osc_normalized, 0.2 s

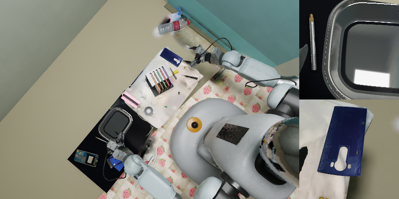R 426 -329 116, 76 19 -62, 23 -97 -1, 92. L 467 398 100, 68 5 -73, 11 -99 3, 92. Camera 347 147 1286, 7 -8 -99, -78 -63 0

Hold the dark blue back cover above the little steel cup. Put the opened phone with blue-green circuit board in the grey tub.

[0.050, 0.036, -0.058, -0.014, 0.052, -0.033, -1.00, 0.047, 0.179, -0.037, -0.015, 0.049, 0.069, -1.00]
